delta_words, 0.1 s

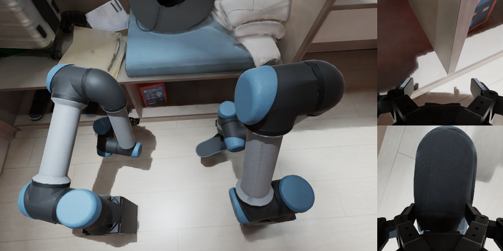R 167 1011 459, 7 100 4, 44 0 -90, 69. L -351 1111 641, 25 75 61, 93 0 -38, 85. Camera 1175, -1 89 46, 100 1 0

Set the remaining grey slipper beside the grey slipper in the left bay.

R right 0 tipaway 0 close 39 L right 105 up 18 near 86 tipnear 2 cw 14 tipleft 1 open 1
